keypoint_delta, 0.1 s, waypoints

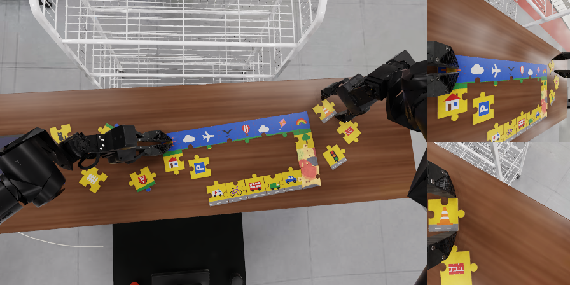R 415 875 216, -2 100 2, 59 2 -81, 52. L -41 870 108, 77 63 13, 17 1 -99, 6. Camera 929, 9 99 12, 100 -9 0

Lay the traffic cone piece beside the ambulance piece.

R499491499506500492496500506 L497505498497503503499503494
